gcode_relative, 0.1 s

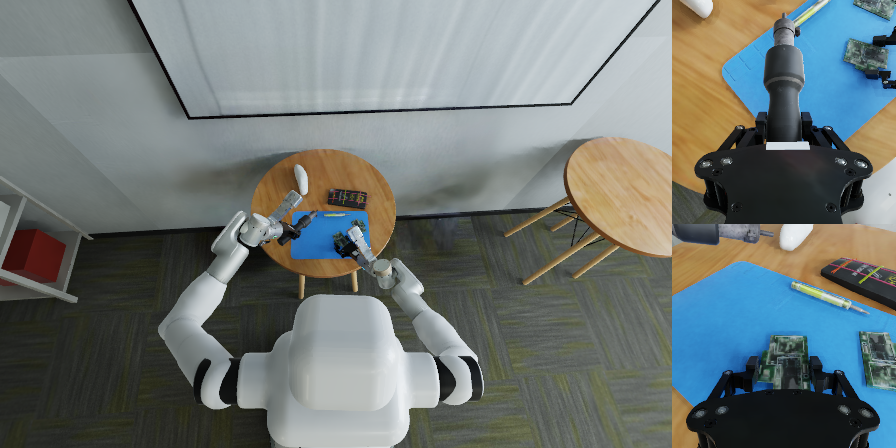R 494 -39 17, 68 50 -54, 58 -81 -1, 46. L 504 142 111, 40 -34 -85, -63 -78 2, 30. Camera -22 19 1220, 44 -2 -90, -1 -100 2

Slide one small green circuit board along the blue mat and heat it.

T1 G91 G1 X5.6 Y8.3 Z0.0 A0.0 B0.1 C2.7 S28.9
T2 G91 G1 X1.1 Y0.6 Z6.5 A1.4 B3.0 C-3.8 S17.3
